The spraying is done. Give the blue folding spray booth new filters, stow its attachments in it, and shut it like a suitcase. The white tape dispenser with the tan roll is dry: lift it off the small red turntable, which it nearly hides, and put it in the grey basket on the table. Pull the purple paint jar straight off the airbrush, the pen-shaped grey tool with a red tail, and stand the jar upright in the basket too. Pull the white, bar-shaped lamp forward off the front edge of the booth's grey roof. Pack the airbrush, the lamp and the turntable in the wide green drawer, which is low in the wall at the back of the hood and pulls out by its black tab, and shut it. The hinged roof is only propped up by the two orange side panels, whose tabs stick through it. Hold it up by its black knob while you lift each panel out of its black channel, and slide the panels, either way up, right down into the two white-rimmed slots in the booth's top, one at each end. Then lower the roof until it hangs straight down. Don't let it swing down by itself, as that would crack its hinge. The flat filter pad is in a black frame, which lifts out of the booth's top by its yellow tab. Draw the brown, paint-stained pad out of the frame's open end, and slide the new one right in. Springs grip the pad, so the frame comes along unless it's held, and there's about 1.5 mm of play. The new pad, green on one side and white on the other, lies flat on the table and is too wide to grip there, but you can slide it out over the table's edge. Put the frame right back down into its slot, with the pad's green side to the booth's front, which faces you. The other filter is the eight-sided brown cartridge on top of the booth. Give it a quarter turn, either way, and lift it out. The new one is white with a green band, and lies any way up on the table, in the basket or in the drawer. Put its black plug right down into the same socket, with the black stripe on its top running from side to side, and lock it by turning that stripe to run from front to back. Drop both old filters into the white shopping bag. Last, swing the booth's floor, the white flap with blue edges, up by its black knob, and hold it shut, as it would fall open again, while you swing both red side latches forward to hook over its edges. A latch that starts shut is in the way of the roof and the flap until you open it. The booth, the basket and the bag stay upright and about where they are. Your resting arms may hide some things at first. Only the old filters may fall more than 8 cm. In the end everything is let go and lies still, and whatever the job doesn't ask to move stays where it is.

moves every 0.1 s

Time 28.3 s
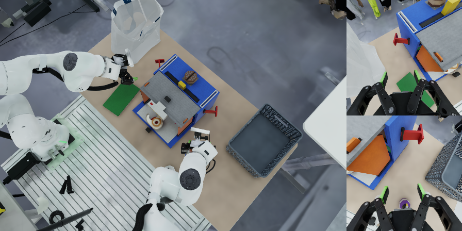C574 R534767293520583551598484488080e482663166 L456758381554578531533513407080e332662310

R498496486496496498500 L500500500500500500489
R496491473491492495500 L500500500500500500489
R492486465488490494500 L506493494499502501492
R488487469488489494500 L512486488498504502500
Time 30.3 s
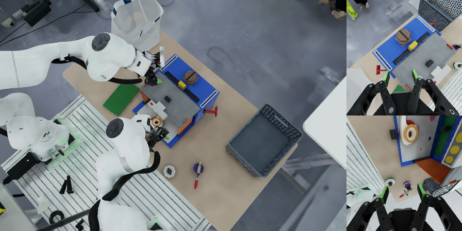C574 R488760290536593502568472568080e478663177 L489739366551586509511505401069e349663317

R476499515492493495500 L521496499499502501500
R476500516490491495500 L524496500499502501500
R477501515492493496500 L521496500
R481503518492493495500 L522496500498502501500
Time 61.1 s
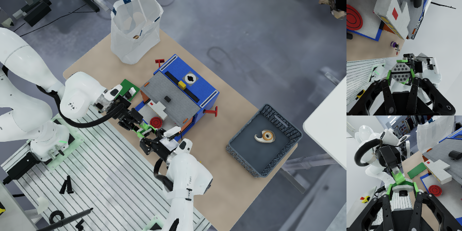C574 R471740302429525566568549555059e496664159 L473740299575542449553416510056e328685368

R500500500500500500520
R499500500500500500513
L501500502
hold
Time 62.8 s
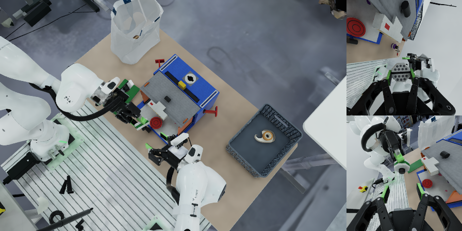C574 R481738293428532561569539561076e496667150 L471735305574545450554416505056e318679359

R506506492501490487500 L524499524515502508490e516465445
R506507494501491487500 L525499523515502508490
R504505495500494492500 L515500519509502506490
R504505495500494492500 L515500519509502505490
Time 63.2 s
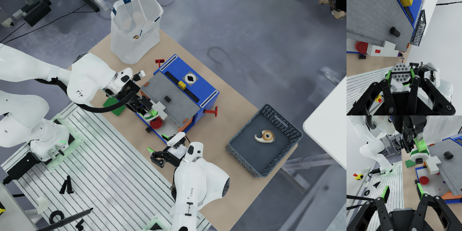C574 R483741290427544552566526571076e495666151 L481734316567562459562423485056e327668340

R505506494501492489500 L518501522513502506490
R504505496500494491500 L517501520511501506490
R504505496501494492500 L518499517510502506490
R506507494501492489500 L517501523513503506490
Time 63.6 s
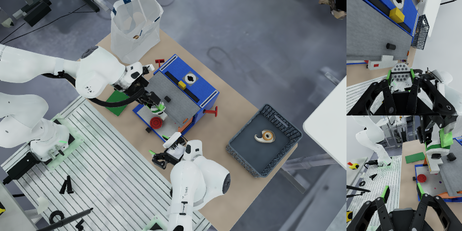C574 R484743288429553546561514578076e494666151 L488734325561572469566431470056e335665332

R505505495500494491500 L516501521511501506490
R504504495500494491500 L518499517510501506490
R505507493501492489500 L518501521512502506490
R505505495500494491500 L516501521510501506490
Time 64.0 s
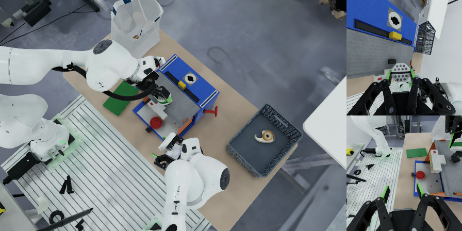C574 R486745286433563540555505583076e493666151 L496734334555581481570443457056e346664324

R505503495500494492500 L518500517510502505490
R505506493501492489500 L519501523513502506490
R504504495500494491500 L517500521510501506490
R504504495500494491500 L518500517510502506490
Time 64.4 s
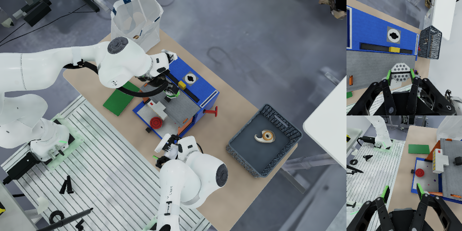C574 R487746284438570535547496588076e492666151 L503733342548587493572456446056e357665318

R507506493501492489500 L518501523512502506490
R505505494500494491500 L516501521510501505490
R505504495501495491500 L518501516510502505490
R506506494501493489500 L519501523512503506490
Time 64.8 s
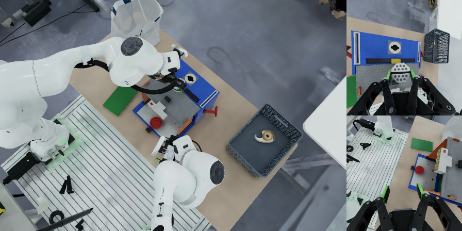C574 R489748282446578531536488593076e491666150 L510733351542590506572471437056e368669312

R504505494500494491500 L516501521510501506490
R505505494500494491500 L518501517510501506490
R507506493501493489500 L518500522512502506490
R505505495501495491500 L517500521511501505490e526516500
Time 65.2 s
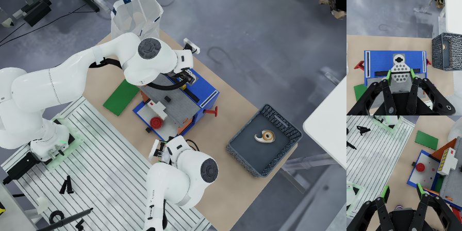C574 R491750280455585528525482595076e490666149 L518732360535591521572488432056e381675309

R505506494501494491500 L516506514508501504490e522515502
R507506494501493490500 L511507515507501504490
R505505495500495491500 L510508514506501504490
R503503496500496494500 L508512504504500502490
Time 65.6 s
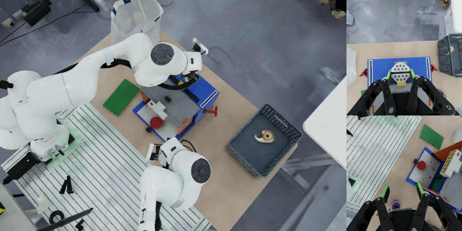C574 R492751278463589525514478597076e488667147 L523734365532590530571498430056e388680309

R504503497500497495500 L501513502
R504503497500498496500 L499513502
R503503497500499497500 L500512501
R503502497500499497500 L501510500
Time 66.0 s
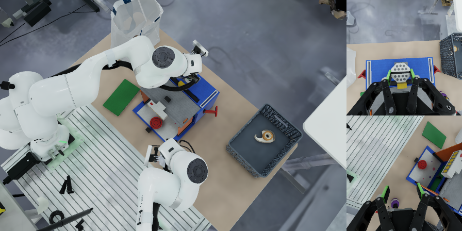C574 R493752278466591525510477597076e488667147 L523737366532590531571499430056e389681308

R503502498500498497500 L501511500
R502502498500498497500 L501512500
R503503498 L501511500500500501490
R502502498 L501508500
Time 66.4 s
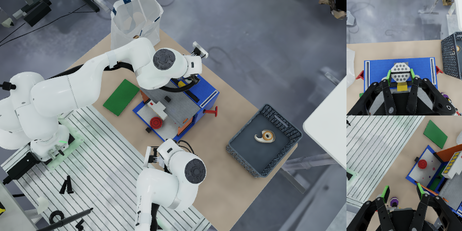C574 R494753278468591525508476597076e487667146 L523740366531590531571500430056e389681308

R502501498 L501505500
R502501499 L500503500
R502501499 L500503500
L500503500
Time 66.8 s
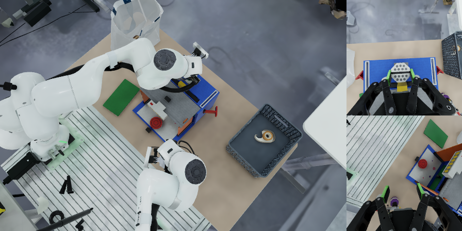C574 R494753277468592525508476597076e487667146 L523741366531590531571500430056e390681308

L500502500
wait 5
L500503499
L501506499
L501508500
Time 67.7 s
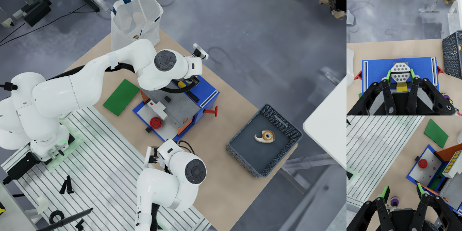C574 R494753277469592524507477597076e487667146 L523743366530590531571500430056e390682308

L501508500
L500508500500499499490
L500507500
L500507499
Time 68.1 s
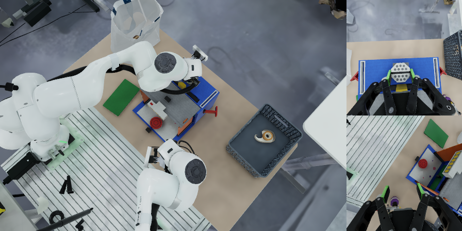C574 R494753277469592524507477597076e487667146 L523746366531590531572499430056e390682308

L500507499
L500506499
L500505500
L500505500
L500500500
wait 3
L500500500500508500490
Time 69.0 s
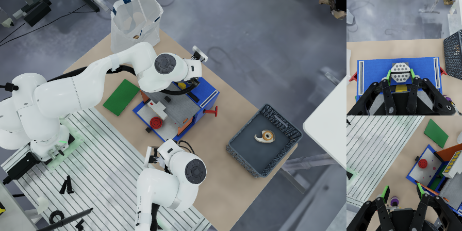C574 R494753277469592524507477597076e487667146 L523747366531590531570500429056e390682308

L500500500500516500490
L500500500499519499490
L500500499499520499490
L501500498499519499490
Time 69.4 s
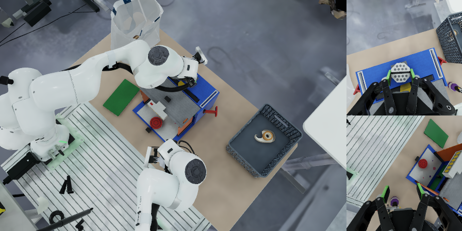C574 R494753277469592524507477597076e487667146 L523747366538590521548500412056e387679312

L500499499499519499490
L500500499500519500490
L500500499500519500490
L500499499499519500490
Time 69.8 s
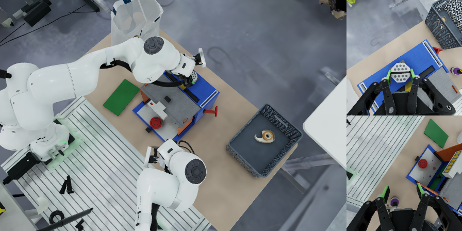C574 R494753277469592524507477597076e487667146 L523747366543590509522500402056e386678316

L500499499499519499490
L500499499499519499490
L500499499499519500490
L500499499499519500490
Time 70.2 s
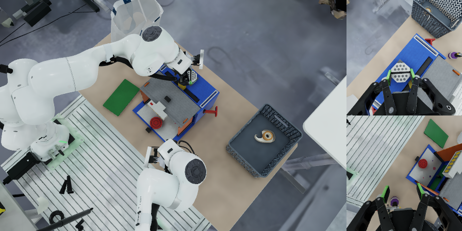C574 R494753277469592524507477597076e487667146 L523747366544590496493499400056e386679320

L501499499500519500490
L501499499500519500490
L501499499499519500490
L501499499499519500490
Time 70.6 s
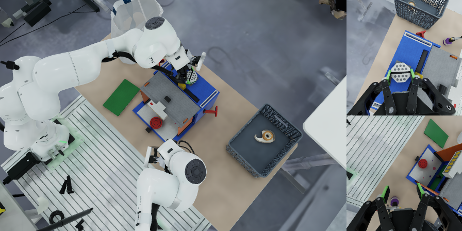C574 R494753277469592524507477597076e487667146 L524747366541590484465499406056e389682324

L500499499499519500490
L500499499500519500490
L500499499499519500490
L500499499499519500490
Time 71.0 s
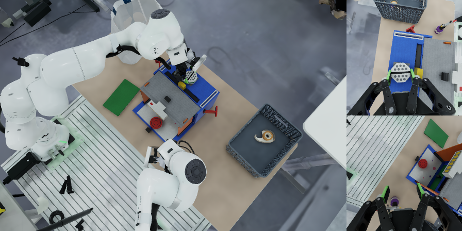C574 R494753277469592524507477597076e487667147 L524747366535590473440500420056e392686329

L500499499499519500490
R498502504500497496460 L500499499500511501517
R497503509501494492460 L500499499500503501517
R495504511501495491460 L498484502500500500517
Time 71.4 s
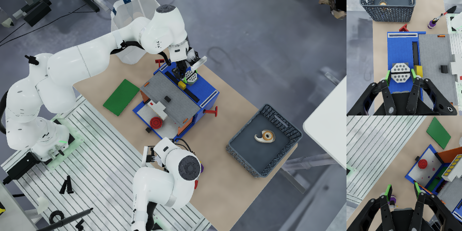C574 R493754279474594523500476597059e487667148 L524746366531590468430499428065e396690333

R496504509501496493465 L495470505500500500511
R498503508501496494474 L491462507
R497503511502495492483 L490475498500492503500
R495505514502493490492 L490488490500484504500
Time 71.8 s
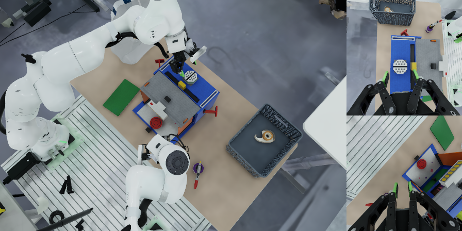C574 R492755283483596523489475596028e486666152 L521733367532590470437497423073e393688333

R493505514502493489500 L489495484501482504500
R495505514502494490500 L487497487501481504500
R496504514502493490500 L487501490501481505500
R496505514501493489500 L488502488501482504500
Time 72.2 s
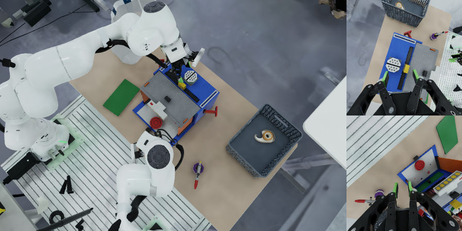C574 R490757288494597524476475594028e484664156 L517732361533592478458494409073e386680325

R495505515501493489500 L488501487501482504469e480484490
R495504515502494489500 L486502488501482504469
R496504514502494490500 L487503488501482505472
R496504514502493489500 L488504488501481504481
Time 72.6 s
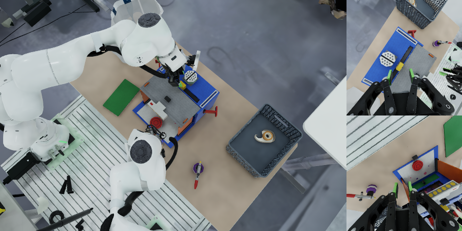C574 R487759295509596526461479589028e482663163 L511733355531594489488492401048e378674321

R496505515502493489500 L489503488501481504490
R496505515502493489500 L487503488501482504500
R496504514502493490500 L487504489501482505500
R495503514502493490500 L488505489501482504500
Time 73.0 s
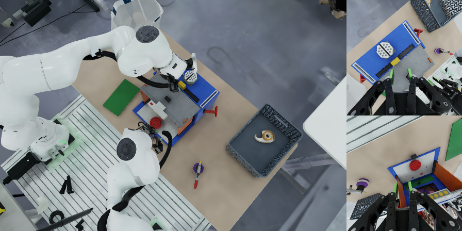C574 R485761301520593530447484584028e481663168 L507734350527596497517492402042e374671318

R495504514503493489500 L487505488501482504500
R495505515503494489500 L487504488501482504500
R495505515502494490500 L487504488501482505500
R495504515502493490500 L487504488501482505500
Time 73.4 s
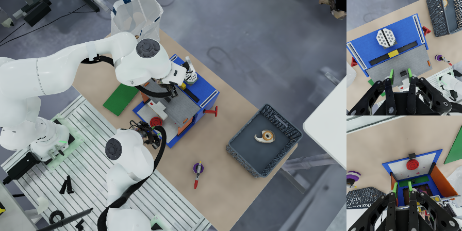C574 R483763306531588535437492577028e480663174 L502736344520598504544495410042e371670315

R496502514502493491500 L488503490501483504500
R497503510502495492500 L490503491501486503500
R497502508502497494500 L491503494501489503500
R498501505501498497500 L495502497500494502500
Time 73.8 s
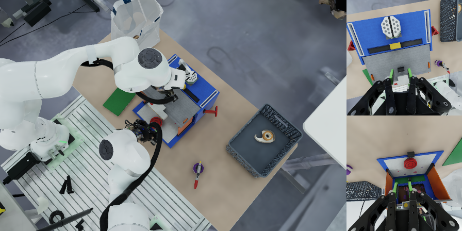C574 R482764310538584539431497572028e479663178 L498737340515599508560497420042e371669314

R498500504501498498500 L496500497500495501500
R499500504501498497500 L495501497500494501500
R497502505501498497500 L494502494501493502500
R498502505500498497500 L493502495501493502500
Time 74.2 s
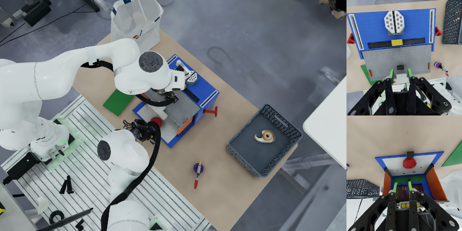C574 R481765312540582541429500570028e480663180 L497738339512599509568499426042e371669314

R498500505501498497500 L494501495500493502500
R498500503 L496500498500496501500
hold
hold
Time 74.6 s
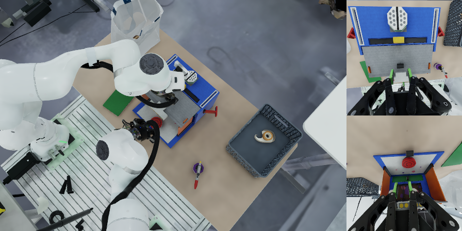C574 R481765313541581542428501569028e480663181 L496738338510599509571499430042e371669313

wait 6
L500509501
L501518502
L503524503
L503523503
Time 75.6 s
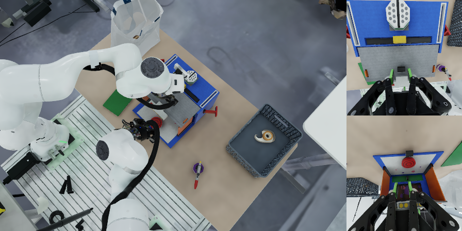C574 R481765313541581542428500569028e480663181 L496745339510599510571500430042e371670313

L502512502500500500460
L501503500500500500460
L502498500500500500461
L500500500500500500469
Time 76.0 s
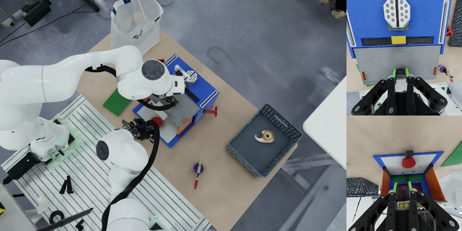C574 R481765313541581542428500569028e480663181 L496747339510599510571500430027e372670313

L500500501500500501473
L500500501500500501473
L500500501500500501473
hold
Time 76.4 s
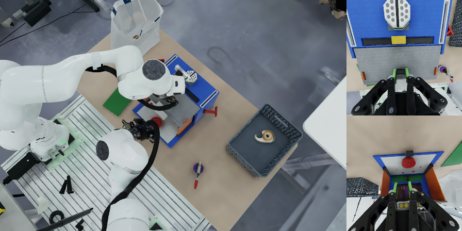C574 R481765313541581542428500569028e480663181 L496747339509599510571500430027e373671313

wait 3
L502491503496500504490
L504481505492500508490
R508505511 L508475509490499510490
R516511523 L511477511490499510490
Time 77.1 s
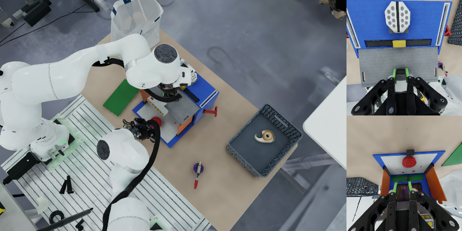C574 R481765314541581542428501569028e480663182 L497741340501600501571500430027e380675314

R514511523 L508487508493500507490
R513510523 L509488509495500505490
R513507522 L510489511495500505490
R515510523 L510490511494500506490
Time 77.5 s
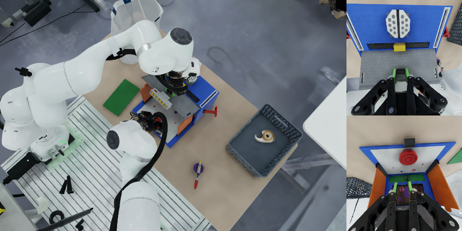C574 R489770324541581542428501569028e485665194 L501736343489599489571500430027e395687320

R516513526 L507494508497500503490
R515510527 L503498504
R515509524
R516510524
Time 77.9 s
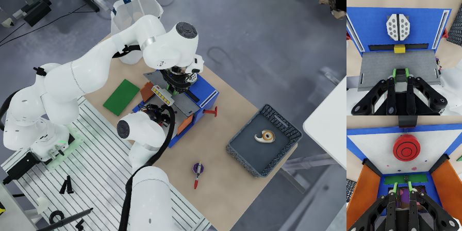C574 R496775334541581542428501569028e490669205 L502735345488598487571500430027e400693323

R513509522 L501500502
R513509522 L501500502
R509507515 L501500502
R507503512
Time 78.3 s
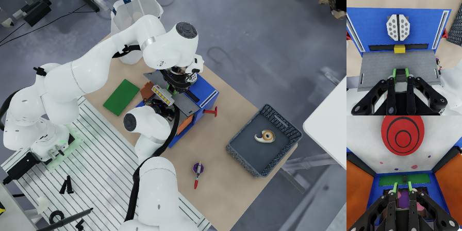C574 R500778341541581542428500569028e493672212 L502735345488598487571500430027e400693323

R506503510
R507505511
R505505509
R504502508
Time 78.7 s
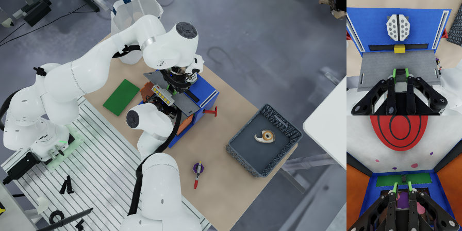C574 R502780345541581542428500569028e495674215 L502735345488598487571500430027e400693323

R504502507
R504503507
R504503507
R503502506
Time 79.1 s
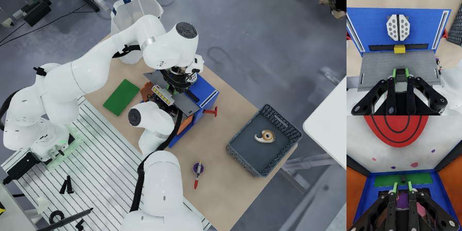C574 R504781347541581542428500569028e495675217 L502735345488598487571500430027e400693323

R502500504
hold
hold
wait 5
R505509504 L501500500
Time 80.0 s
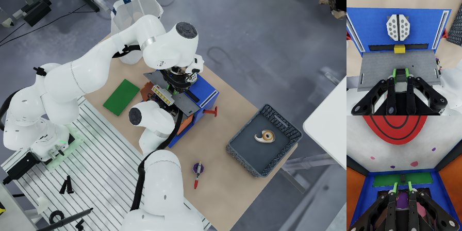C574 R504781348541581542428501569028e496676218 L502735345488598487571500430027e400693323

R509518509
R512523512499500500500
R512520512
R506508507500500499471
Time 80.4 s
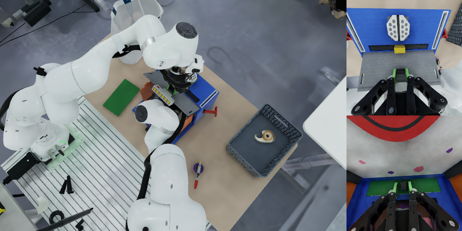C574 R509789352541582541428501569027e499680224 L502735345488598487571500430027e400693323

R501501503501500499471
R499498500501501500475
R500499499500501500484
R500499499500500500485
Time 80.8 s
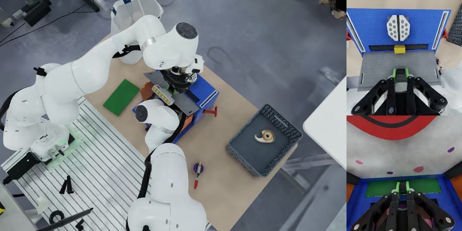C574 R509789352541581541428501569015e499681224 L502735345488598488571500430027e400693323

R500499499500500499485
R500499499500500499485
hold
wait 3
R493499492
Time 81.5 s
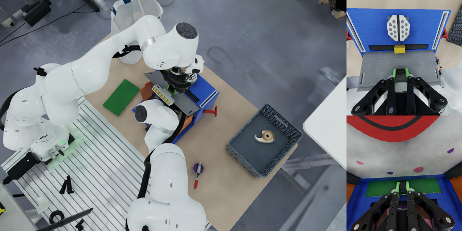C574 R508789352541581541428501569015e498680224 L502735345488598488571500430027e400693323

R484499483
R478499477
R478499477
R480499478
